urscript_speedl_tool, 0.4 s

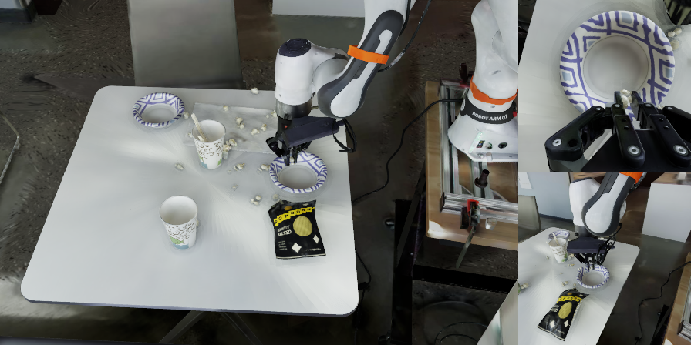R 79 1051 1021, 0 100 -1, -92 0 -38, 18. Camera 1105, 0 73 68, 100 0 0

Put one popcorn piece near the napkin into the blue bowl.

speedl(in_tool([0.003, -0.001, 0.036, 0.00, 0.00, 0.00]), a=5)
rq_move(255)
